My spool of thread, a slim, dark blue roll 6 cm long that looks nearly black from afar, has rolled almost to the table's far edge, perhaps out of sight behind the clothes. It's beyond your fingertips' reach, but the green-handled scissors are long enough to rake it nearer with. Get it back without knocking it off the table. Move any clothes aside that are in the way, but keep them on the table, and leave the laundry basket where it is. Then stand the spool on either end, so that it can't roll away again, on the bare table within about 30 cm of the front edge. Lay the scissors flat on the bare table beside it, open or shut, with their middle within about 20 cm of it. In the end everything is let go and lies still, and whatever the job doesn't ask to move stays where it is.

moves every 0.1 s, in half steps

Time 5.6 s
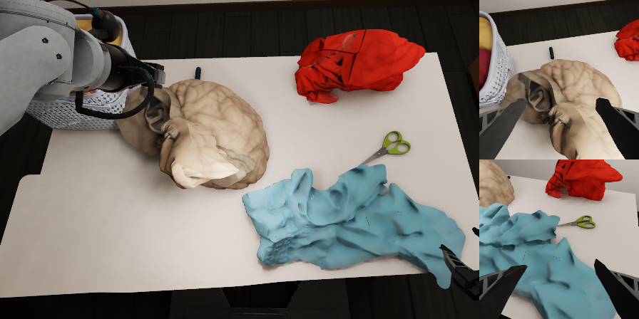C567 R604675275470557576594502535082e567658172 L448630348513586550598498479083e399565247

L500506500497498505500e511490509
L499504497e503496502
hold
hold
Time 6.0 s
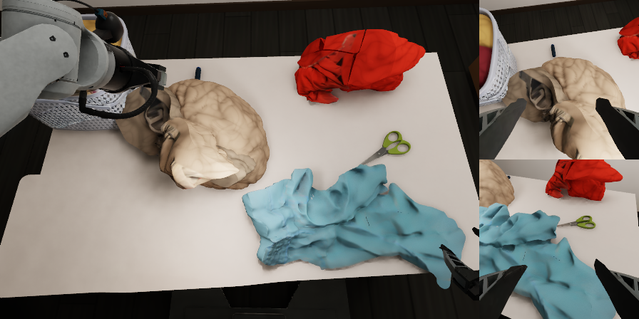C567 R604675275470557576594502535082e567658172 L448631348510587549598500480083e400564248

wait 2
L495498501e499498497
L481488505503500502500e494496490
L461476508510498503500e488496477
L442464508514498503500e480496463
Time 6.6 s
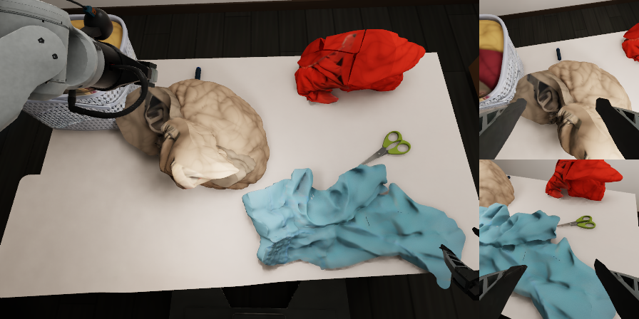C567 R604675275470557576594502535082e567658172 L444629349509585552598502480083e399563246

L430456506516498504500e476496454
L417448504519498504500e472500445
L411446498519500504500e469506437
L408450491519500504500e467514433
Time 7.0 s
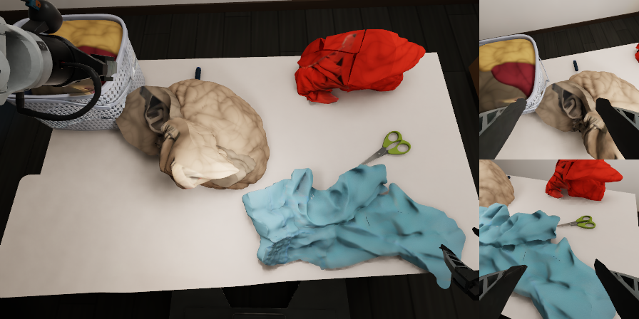C567 R604675275470557576594502535082e567658172 L428620349506579562598508481083e394564236

L412454484520502502500e466522430
L422464476518504501500e466534430
L435474472516508500500e466544435
L456486473514512496500e470554444
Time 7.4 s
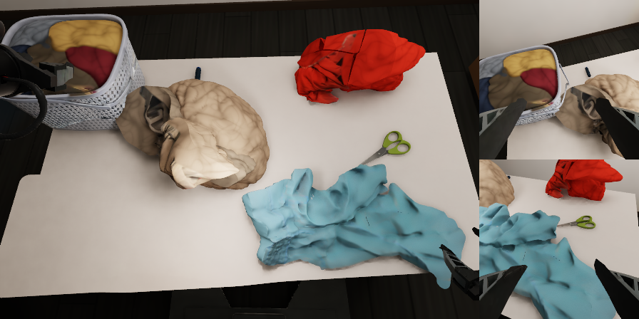C567 R604675275470557576594502535082e567658172 L411614345507570571597513477083e386571221

L474498473511516497500e473562455
L495508476511520497500e476568466
L519514483510524499500e481572477
L542516487508528498500e485572494
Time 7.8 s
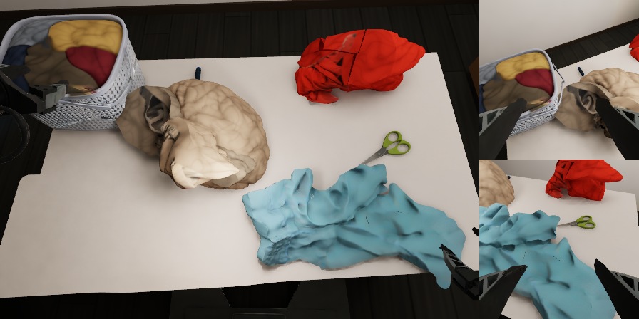C567 R604675275470557576594502535082e567658172 L411618340519566573592514463083e382585215

L559518490507530499500e490570506
L573518493505532503500e495564518
L585510496506534506500e498556529
L590510496506534506500e502548533
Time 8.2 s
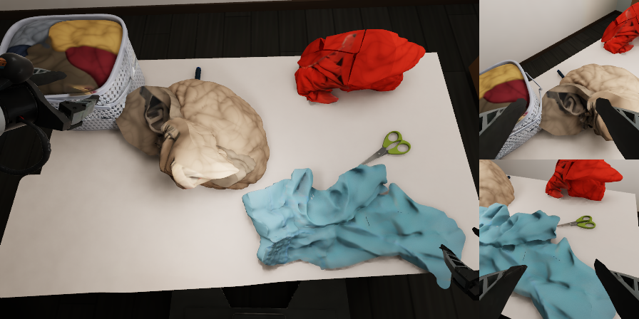C567 R604675275470557576594502535082e567658172 L425623338533565569580519443083e381597219

L590506496505534507500e503538539
L584500495506532510500e507528541
L576496495505528512500e508518539
L565496495505524512500e507512536
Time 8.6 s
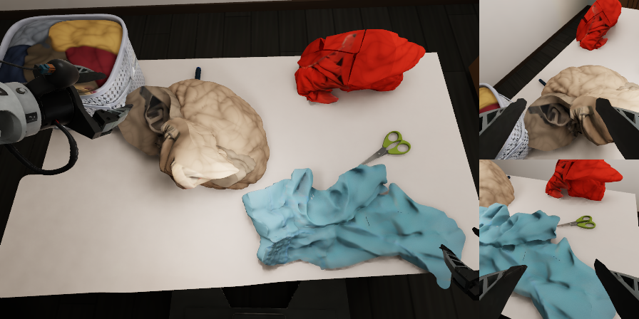C567 R604675275470557576594502535082e567658172 L441625337542567562564526428083e382602226

L553494496504520509500e506508529
L539494497503514506500e506506522
L523496499502508504500e504502514
L510498499e501500505
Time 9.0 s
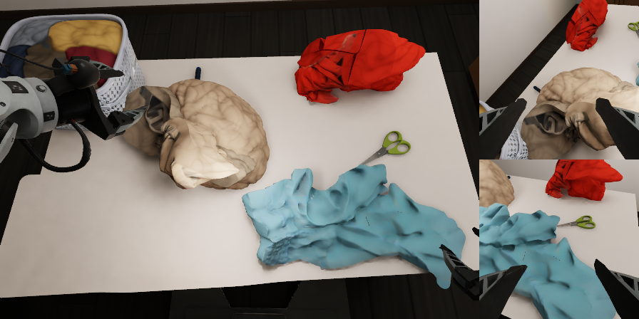C567 R604675275470557576594502535082e567658172 L447624336544567560557530424083e383604230

hold
hold
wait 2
L500502504e501502505
L502506517499498495500e505508515
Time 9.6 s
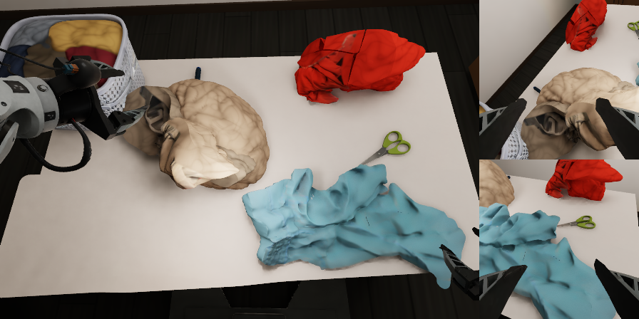C567 R604675275470557576594502535082e567658172 L448624337544567559557530424083e383604231

L505514535495494488500e511516529
L510528552491492483500e516522544
L515540566488490481500e525526558
L523548577486488480500e532528569
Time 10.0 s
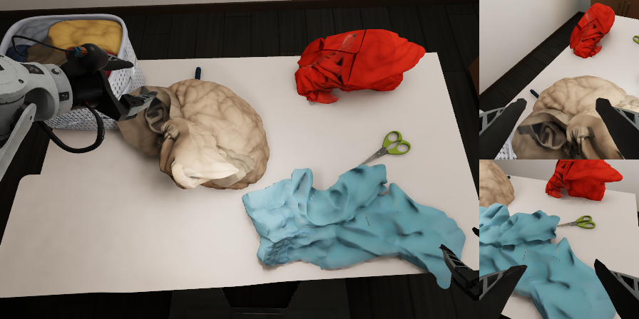C567 R604675275470557576594502535082e567658172 L450630348548565558565518426083e387609240

L533560583484488479500e542530577
L543574587481488480500e553530581
L554586586479488484500e564526585
L564594582476488489500e575522586
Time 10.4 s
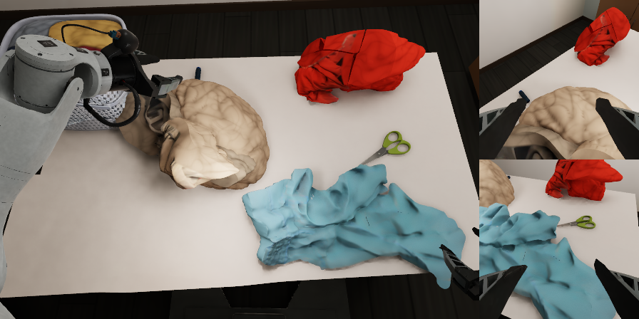C567 R604675275470557576594502535082e567658172 L458647366551567554573499431083e398614256

L570596575476488493500e583518584
L573596567479486497500e590512577
L573596558482488503500e594506570
L570588547483488509500e598502563
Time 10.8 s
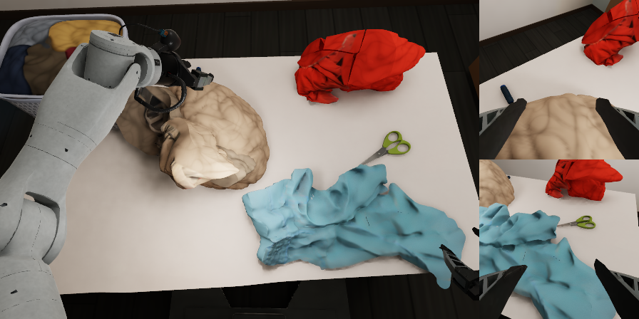C567 R604675275470557576594502535082e567658172 L470665378548573549578490439083e413617270

L565574539487488511500e598496554
L556562534490490513500e597492544
L547548531494492515500e593490535
L540532527497492514500e586488526
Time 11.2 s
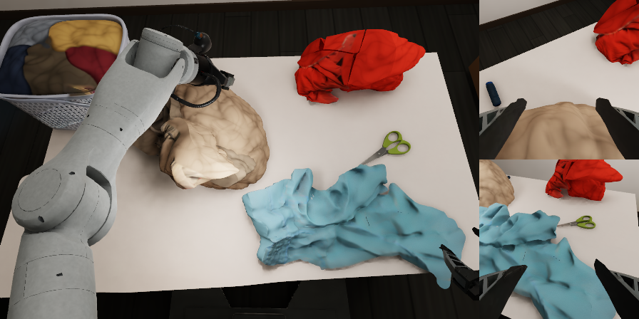C567 R604675275470557576594502535082e567658172 L482679385536581546584493447083e434616280

L532520521498492512500e574488519
L522512517500492512500e559490513
L514506512501494510500e543492509
L508502507501498507500e528494504
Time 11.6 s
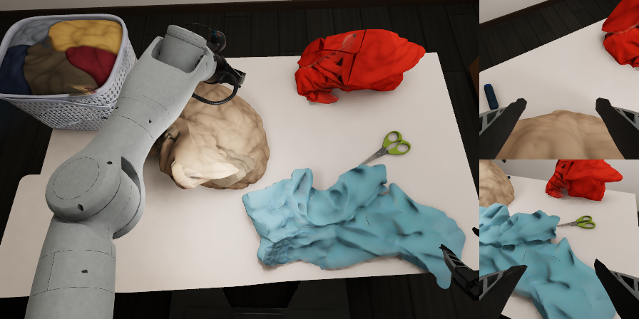C567 R604675275470557576594502535082e567658172 L486682388528584547587499450083e445614282

L500498504e512496502
L499498502
hold
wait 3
L496512495
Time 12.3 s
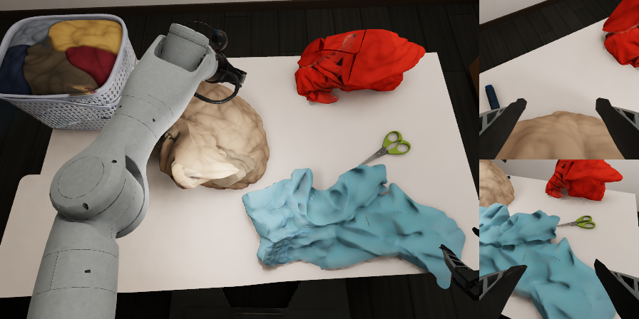C567 R604675275470557576594502535082e567658172 L486682389527584547587500450083e446614282

L496522491497500501500
L496532486
L495532488497500501500
L496534486496500502500
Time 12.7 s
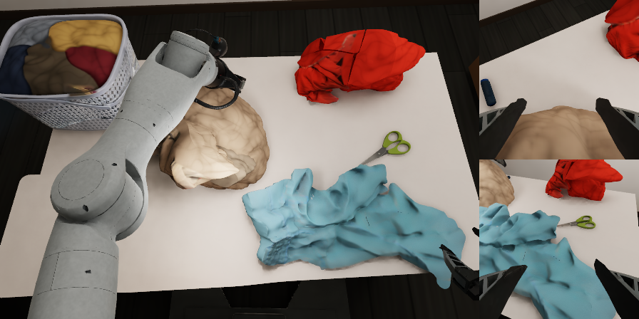C567 R604675275470557576594502535082e567658172 L485687387526585546587500451083e445616282

L496532486
L496534486497502501500
L497524489
L493518484494502503500
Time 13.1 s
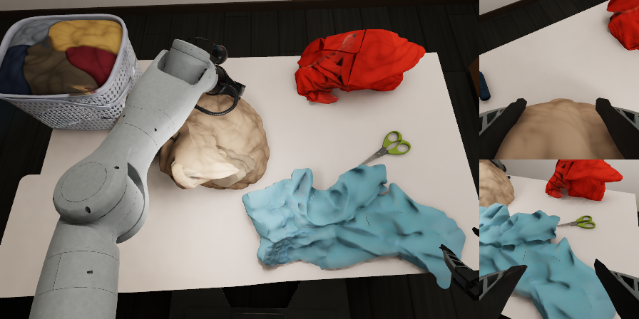C567 R604675275470557576594502535082e567658172 L485691385526586544586500450083e445617281

L492514474492504507500
L491512472492504507500
L489512471491504504500
L490514469490504506500e481488501
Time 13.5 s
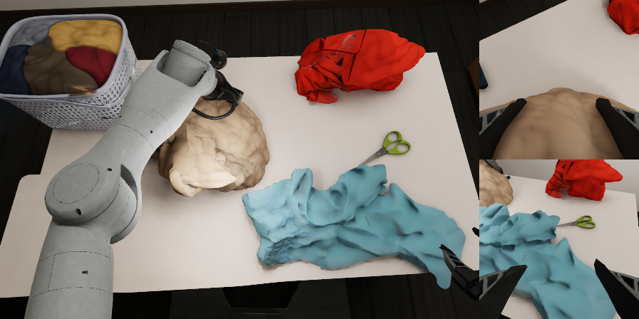C567 R604675275470557576594502535082e567658172 L483693380524589540585500448083e442617281

L491514467490504506500e485484503
L488512472492504507500
L485510473492504507500
L487510470493506505500
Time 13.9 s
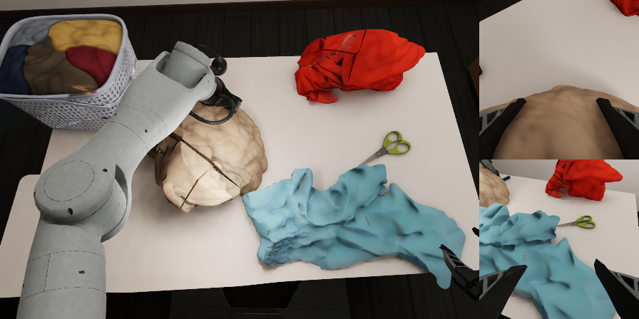C567 R604675275470557576594502535082e567658172 L482694374521592533584500445083e439615281

L488510468493508505500
L488510468493506505500
L488510468493506505500
L488510468493506505500e481478501
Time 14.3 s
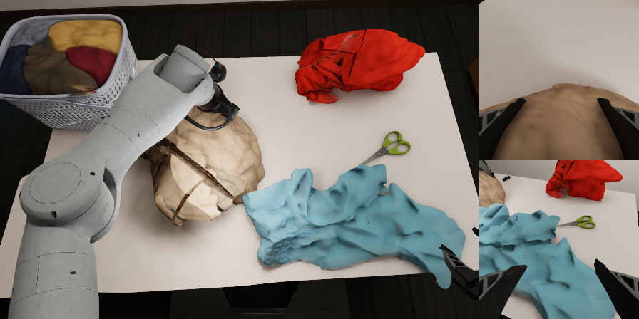C567 R604675275470557576594502535082e567658172 L480695369520594528581500441083e435614280

L487510467493508505500e483472502
L484508472494506506500
L485506473494506503500
L484508472494508503500
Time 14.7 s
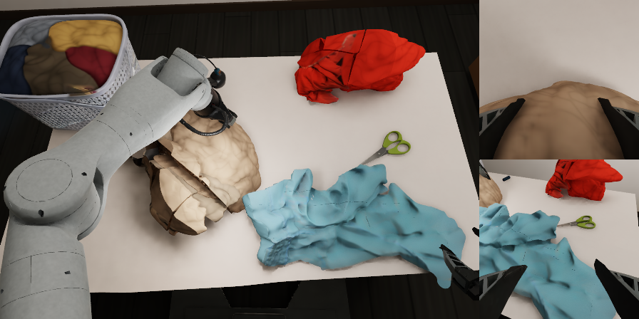C567 R604675275470557576594502535082e567658172 L479696364519595524578500437083e431610280

L480508470495508504500
L478508469495506504500e480474498
L479510468494506506500e485468498
L474510469495508509500
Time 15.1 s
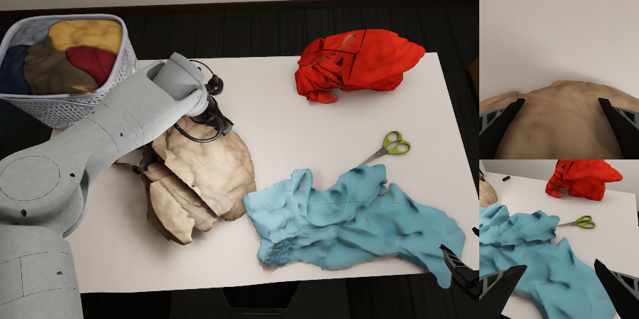C567 R604675275470557576594502535082e567658172 L477696359519596521575499434083e428606280

L476508470494508506500
L479508472495506504500
L478508474495506504500
L476508473495508504500e488470498
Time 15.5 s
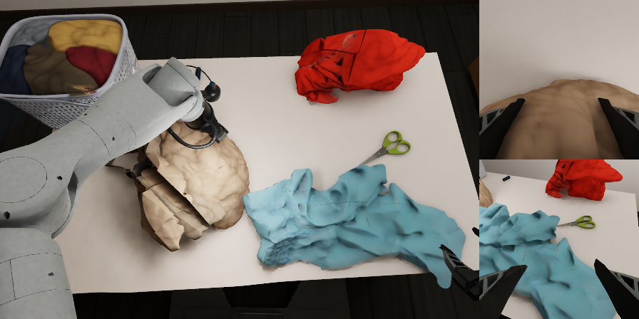C567 R604675275470557576594502535082e567658172 L473697353518597517571500429083e425603279

L475508472498508503500e488466498
L470506472497508505500
L471504474495506504500
L474506473495506504500
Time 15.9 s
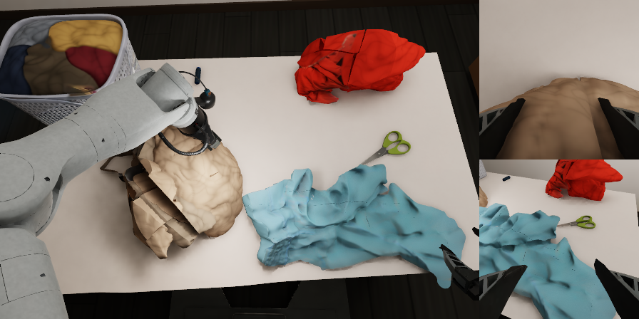C567 R604675275470557576594502535082e567658172 L469697349516598514566500425083e422598278

L475506472497508505500
L477506475498506503500e493474496
L475506479496506502500e497472498
L471502479497508505500
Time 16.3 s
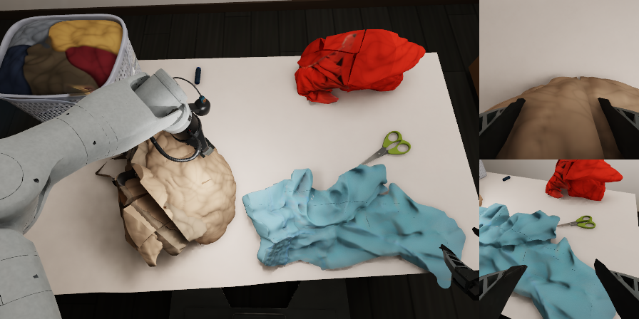C567 R604675275470557576594502535082e567658172 L465698344515598512563500422083e420594277

L472502480498506503500
L472504477498506503500
L471504479498506503500
L472504477496506502500e492478493
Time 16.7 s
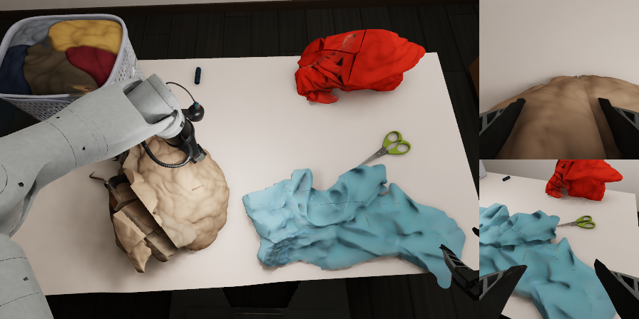C567 R604675275470557576594502535082e567658172 L461698341514598511559500419083e417592275

L471504479496506502500e494478494
L473504482498506503500
L475502483499506502500
L471504481
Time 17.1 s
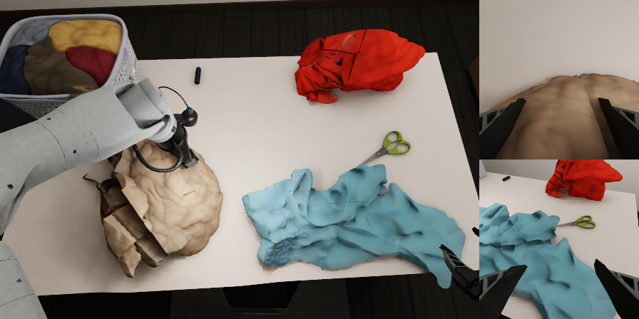C567 R604675275470557576594502535082e567658172 L456698338514599509555500417083e416589274

L467504481498504503500
L467504481498506503500
L468504484498506503500
L466506483
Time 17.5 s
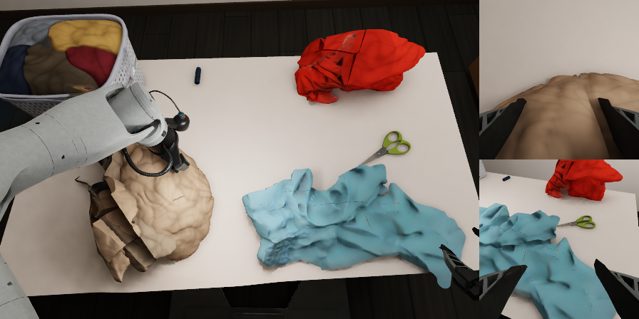C567 R604675275470557576594502535082e567658172 L451698335513599508552501414083e413587272

L467506481496504502500
L470506483e494490494
L471504486499504502500
L467504486
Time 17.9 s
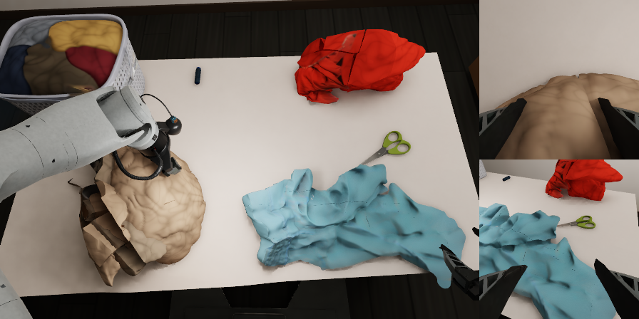C567 R604675275470557576594502535082e567658172 L446698333513599507549500413083e411586270

L465504485498504503500
L465504485
L467504486497504501500
L467506486
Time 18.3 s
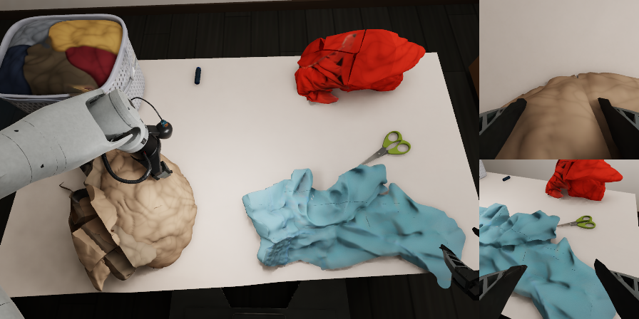C567 R604675275470557576594502535082e567658172 L441698331512599506546500411083e409585268

L464506486498502503500
L468504487
L470504488499504502500
L468504487
